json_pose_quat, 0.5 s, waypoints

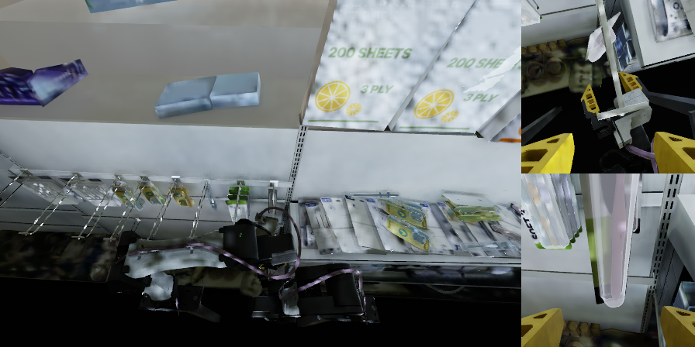R 141 -44 22, 95 16 -27, 15 -99 -4, 61. L 109 -19 239, 37 -19 -91, -21 -97 12, 49. Camera -99 -8 882, 62 2 -79, 5 -100 1
{"right": {"position": [0.141, -0.044, 0.022], "rotation": [0.061, -0.794, -0.049, -0.602], "gripper": 0.061}, "left": {"position": [0.109, -0.019, 0.239], "rotation": [0.079, 0.973, -0.092, 0.198], "gripper": 0.049}}

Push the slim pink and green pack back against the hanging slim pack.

{"right": {"position": [0.155, -0.113, 0.082], "rotation": [0.064, -0.806, 0.044, -0.586], "gripper": 0.056}, "left": {"position": [0.135, -0.033, 0.234], "rotation": [0.008, 0.972, -0.023, 0.234], "gripper": 0.031}}
